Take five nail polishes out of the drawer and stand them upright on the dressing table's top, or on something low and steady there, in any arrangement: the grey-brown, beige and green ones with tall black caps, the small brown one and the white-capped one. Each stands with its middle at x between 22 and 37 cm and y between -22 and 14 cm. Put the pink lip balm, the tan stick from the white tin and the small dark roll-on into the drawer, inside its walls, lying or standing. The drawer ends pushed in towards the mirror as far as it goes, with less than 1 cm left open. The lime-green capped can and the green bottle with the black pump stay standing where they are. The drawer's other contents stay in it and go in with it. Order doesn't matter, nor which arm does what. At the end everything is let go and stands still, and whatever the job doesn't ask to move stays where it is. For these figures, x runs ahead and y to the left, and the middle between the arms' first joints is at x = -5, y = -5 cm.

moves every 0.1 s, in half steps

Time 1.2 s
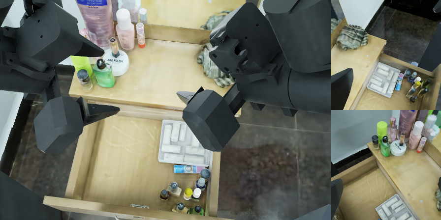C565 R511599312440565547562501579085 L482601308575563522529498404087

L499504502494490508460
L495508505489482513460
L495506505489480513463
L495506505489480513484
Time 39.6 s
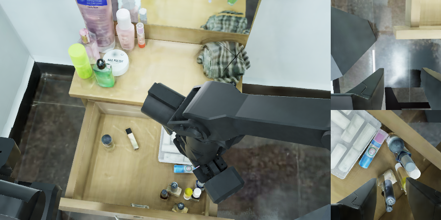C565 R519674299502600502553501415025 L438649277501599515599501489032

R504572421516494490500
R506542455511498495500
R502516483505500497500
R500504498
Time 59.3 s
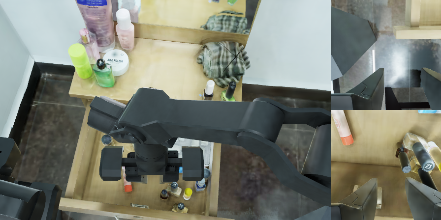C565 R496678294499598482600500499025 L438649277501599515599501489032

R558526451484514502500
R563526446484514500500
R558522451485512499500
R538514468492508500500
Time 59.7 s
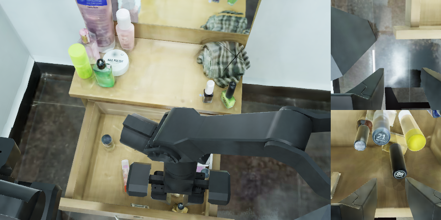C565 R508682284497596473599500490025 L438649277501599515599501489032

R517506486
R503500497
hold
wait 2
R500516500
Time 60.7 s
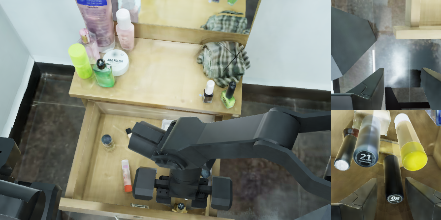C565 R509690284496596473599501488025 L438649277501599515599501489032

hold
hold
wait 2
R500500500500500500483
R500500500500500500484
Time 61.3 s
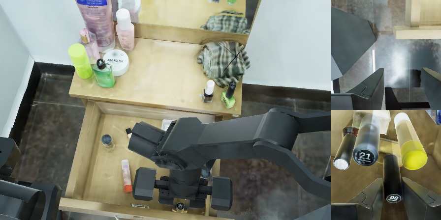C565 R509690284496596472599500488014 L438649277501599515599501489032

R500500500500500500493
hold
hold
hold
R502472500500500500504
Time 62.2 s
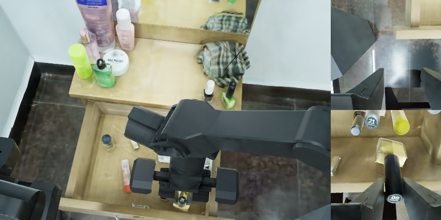C565 R509671284497596472599500488013 L438649277501599515599501489032

R505394530500506500500
R507412562498518500500
R506428585499526502500
R507434597499534502500
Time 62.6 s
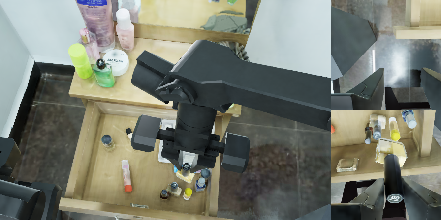C565 R511654297492596473597501474013 L438649277501599515599501489032

R506434595499534502500
R503438592498532500500
R505440589498528500500
R503466563498522500500
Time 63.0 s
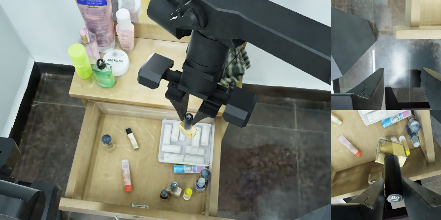C565 R512643315486595474589501455013 L438649277501599515599501489032

R503488540498520500500
R501502529498518500500
R499502529500518502500
R501502529500518502500
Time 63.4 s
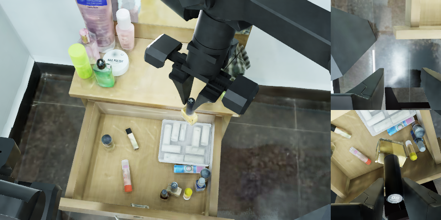C565 R513643321482595475583501444013 L438649277501599515599501489032

R499504529499520502500
R499504529498522500500
R499502523500516500500
R501504522500516500500
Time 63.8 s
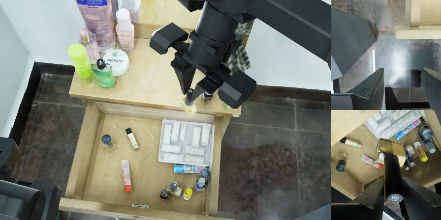C565 R513643326479595477575501433013 L438649277501599515599501489032

R500508527499520502500
R501508531499524502500
R500504518499514502500
R500506516498514500500
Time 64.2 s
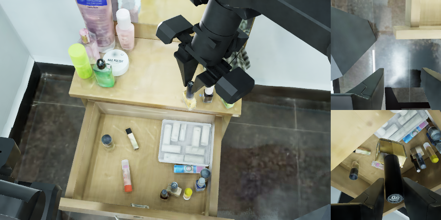C565 R513645330475595480566501425013 L438649277501599515599501489032

R499510523498518500500
R498512527498522500500
R498508519500514502500
R499510515500512502500
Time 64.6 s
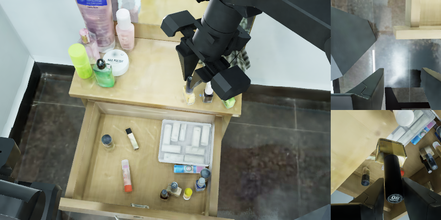C565 R513647334473595482556501417013 L438649277501599515599501489032

R500512516500514500500
R500512516498514500500
R501512514498514500500
R501510512500512502500
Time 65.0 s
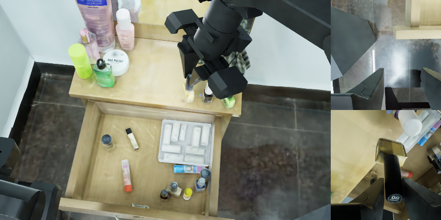C565 R514650337471594485549500413013 L438649277501599515599501489032

R498508511500508502500
R499508506498506500500
R499508506500506500500
R499510506500506500500
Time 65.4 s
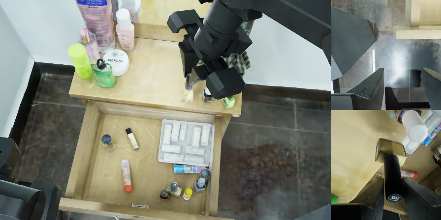C565 R514651338470594486544501410013 L438649277501599515599501489032

R499510504500506500500
R501508504
R501510504498504500500
R499508506500506500500
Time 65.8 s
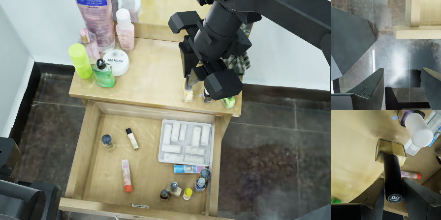C565 R514653339469594487542500409013 L438649277501599515599501489032

R499510504500506500500
R499506502
R500506500
R500508502
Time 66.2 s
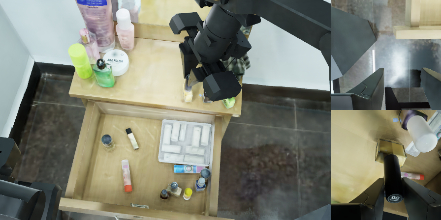C565 R514655339469594487539500408013 L438649277501599515599501489032

R500510502
R498508500
R498510500
R500506500
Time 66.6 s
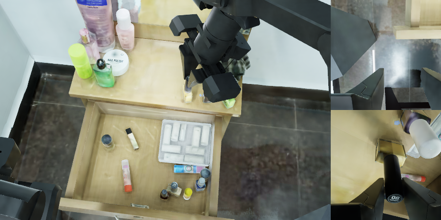C565 R514656340469594487539501408013 L438649277501599515599501489032

hold
hold
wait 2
R500500500500500500514
R500498500500500500513
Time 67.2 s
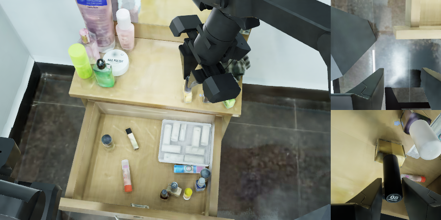C565 R514657340469594487539501408022 L438649277501599515599501489032

R500474500500500500509
R500450500
R500430498
R501424498
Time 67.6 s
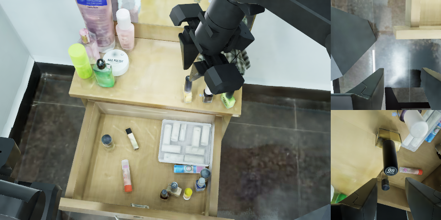C565 R514647339469594487539500408024 L438649277501599515599501489032

R502454500
R500484500
hold
hold
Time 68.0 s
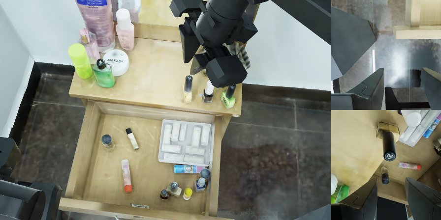C565 R514643340469594487539501408024 L438649277501599515599501489032

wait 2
R497502497
R489514488
R480530476
R469544464
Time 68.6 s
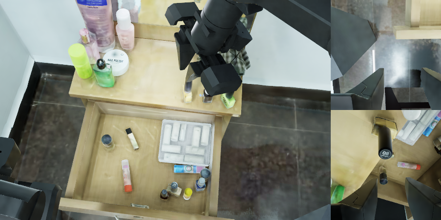C565 R511647336469594487540501408024 L438649277501599515599501489032

R466558453501500498500
R465566440
R468572427503500497500
R474574418
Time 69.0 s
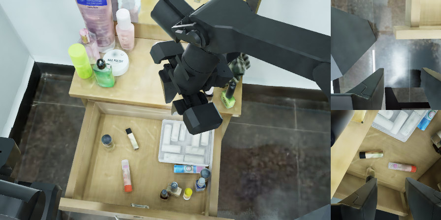C565 R504660323471595489540502408024 L438649277501599515599501489032

R481576412
R493574409502502501500
R501568411
R511560415
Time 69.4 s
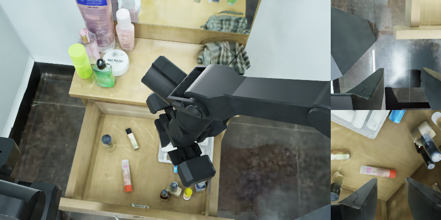C565 R503674305470595491540504408024 L438649277501599515599501489032

R514552423502500501500
R516542437
R516530453
R510516475
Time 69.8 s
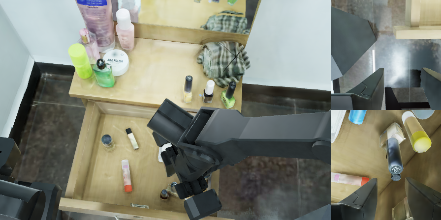C565 R506681294470595492540505408024 L438649277501599515599501489032

R506506490
hold
hold
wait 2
R500516500
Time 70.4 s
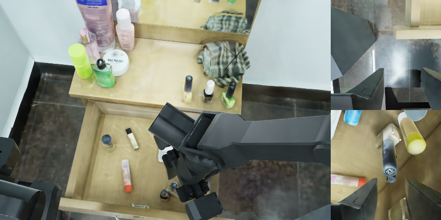C565 R507682293470595492540505408024 L438649277501599515599501489032

R501544504
R501550504
R501528504
R500506502
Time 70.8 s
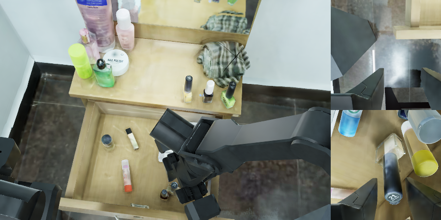C565 R507689294470595492539505408024 L438649277501599515599501489032

hold
hold
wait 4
R500500500500500500484
R502502500500500500484
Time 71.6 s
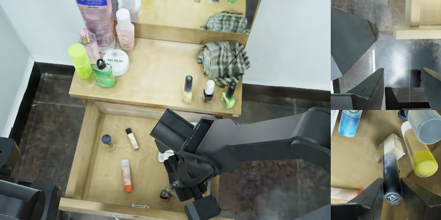C565 R507689294470595492539505408014 L438649277501599515599501489032

R500500500500500500494
hold
hold
hold
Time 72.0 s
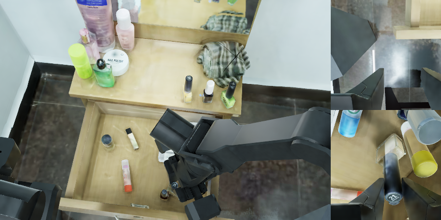C565 R507689294470595492539505408013 L438649277501599515599501489032

R500472500500500500504
R500442498
R499414515
R503402528
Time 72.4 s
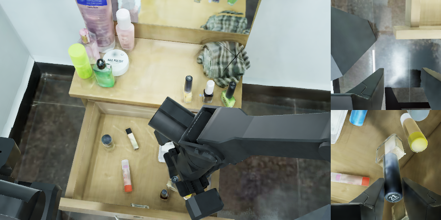C565 R507677296470595492539505408013 L438649277501599515599501489032

R494410561500508502500
R493426584499518502500
R492434596499526502500
R492434596496532501500
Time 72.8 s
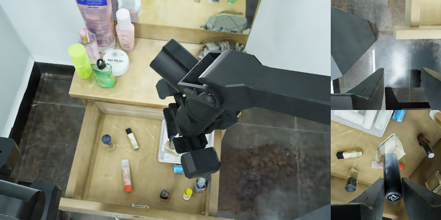C565 R505662312468595496527505404013 L438649277501599515599501489032

R492434595496534501500
R492434595497534503500
R491436593497530503500
R493438590496528501500
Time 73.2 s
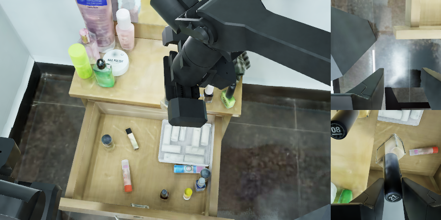C565 R503649331467594501505503400013 L438649277501599515599501489032

R496468561498520500500
R497500532498512500500
R495516515498508500500
R497514515498508500500
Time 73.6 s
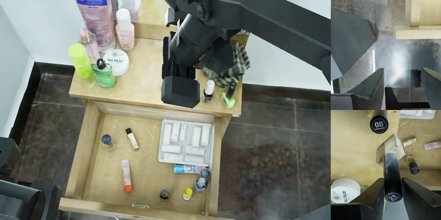C565 R502648337467594503496502400013 L438649277501599515599501489032

R498508517498508500500
R499510513500506500500
R498506511
R499510504500504500500
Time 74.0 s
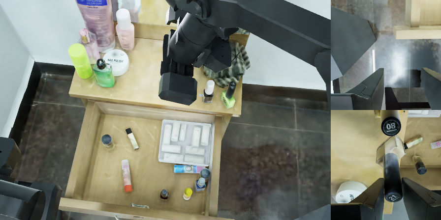C565 R502650339467594504492502400013 L438649277501599515599501489032

R499510504
R501512504498504500500
R500510502
R500510502
